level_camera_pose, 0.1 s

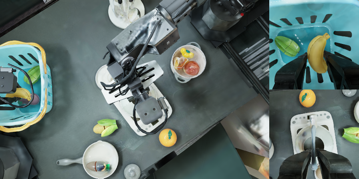R 9 551 62, 16 95 -26, -88 1 -48, 6. L -366 599 73, 31 95 -2, 6 -5 -100, 29. Camera 703, 0 99 14, 100 0 0
R502638265516595474412501452006 L409650268531595498506495400029

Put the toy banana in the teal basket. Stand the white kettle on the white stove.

R502638265516595473413501452000 L408654269532595497506494400000
